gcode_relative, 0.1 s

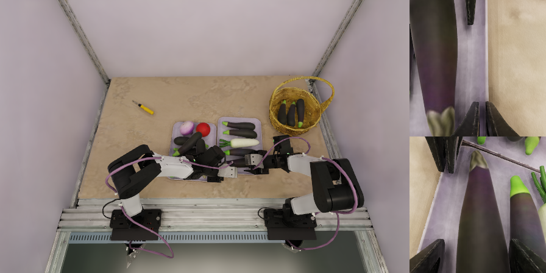R 227 -153 34, 20 75 -63, 94 3 34, 58. L 193 -59 21, 18 -59 -79, -96 6 -27, 9. Camera -158 18 954, 49 1 -87, 0 -100 -1

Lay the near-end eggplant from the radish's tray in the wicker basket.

T1 G91 G1 X0.0 Y0.0 Z0.0 A0.0 B0.0 C0.0 S58.0
T2 G91 G1 X0.0 Y0.0 Z0.0 A0.0 B0.0 C0.0 S3.5
